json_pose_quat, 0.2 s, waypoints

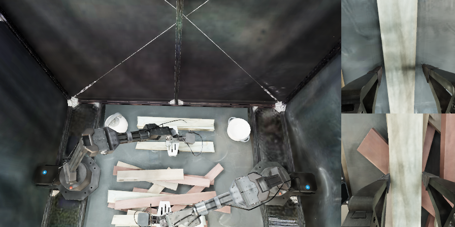R -182 56 63, 0 23 -97, 100 1 0, 47. L 175 -4 16, 0 -22 -98, -100 -1 1, 62. Camera -190 11 1251, 41 1 -91, 3 -100 0
{"right": {"position": [-0.182, 0.056, 0.063], "rotation": [0.081, -0.699, -0.706, -0.082], "gripper": 0.047}, "left": {"position": [0.175, -0.004, 0.016], "rotation": [0.080, 0.707, -0.699, 0.075], "gripper": 0.062}}

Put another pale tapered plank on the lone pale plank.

{"right": {"position": [-0.157, 0.040, 0.110], "rotation": [0.094, -0.696, -0.706, -0.087], "gripper": 0.035}, "left": {"position": [0.177, 0.000, 0.076], "rotation": [0.085, 0.705, -0.698, 0.087], "gripper": 0.063}}
